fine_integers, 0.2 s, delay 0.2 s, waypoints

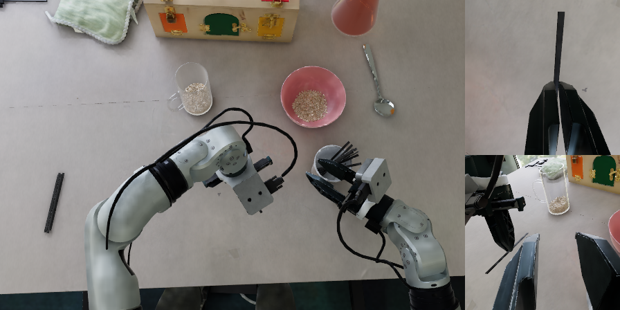R 301 -132 166, 56 81 -21, 76 -59 -27, 27. L 280 -11 90, -22 -23 -95, -56 83 -7, 3. Camera 158 2 860, 23 2 -97, 4 -100 -1
30128,-13191,16614,-18807,-6686,-13091,2726,27972,-1060,9006,8225,-27299,2248,272

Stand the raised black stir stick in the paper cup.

28104,-9784,17273,-16837,-6496,-14267,2838,29056,-220,13261,11687,-24410,3653,0
